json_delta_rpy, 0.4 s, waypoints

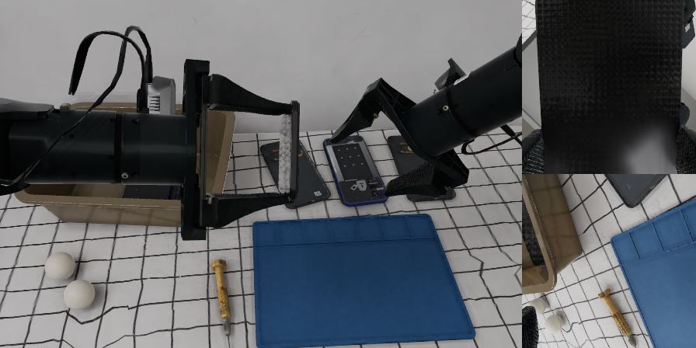R 385 -103 187, 27 56 -78, -35 -70 -62, 86. L 292 10 291, 15 -96 -22, 71 -5 70, 69. Camera 17 20 554, 69 1 -72, -1 -100 -2

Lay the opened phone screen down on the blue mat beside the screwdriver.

{"right": {"position": {"x": -86.8, "y": 31.5, "z": 90.0}, "rotation": {"roll": 31.0, "pitch": 17.6, "yaw": -10.4}, "grip": 0.87}, "left": {"position": {"x": 0.0, "y": 0.0, "z": 0.1}, "rotation": {"roll": -0.2, "pitch": -0.2, "yaw": -0.2}, "grip": 0.29}}
